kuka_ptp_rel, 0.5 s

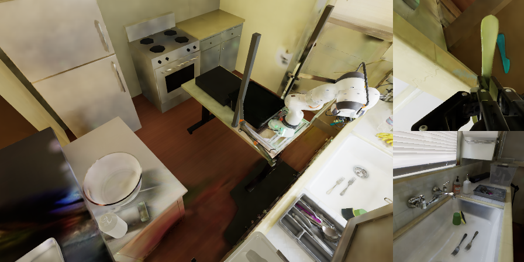R joints -45 34 83 -152 -86 161 65, 259 392 219, 12 40 -91, -76 63 17, 11. Camera 283 -1214 1348, -49 39 -78, 63 78 0

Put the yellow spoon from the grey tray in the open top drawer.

PTP_REL {A1 12.92, A2 10.30, A3 -10.78, A4 6.51, A5 -9.74, A6 1.24, A7 3.87}
GRIP(0.0)
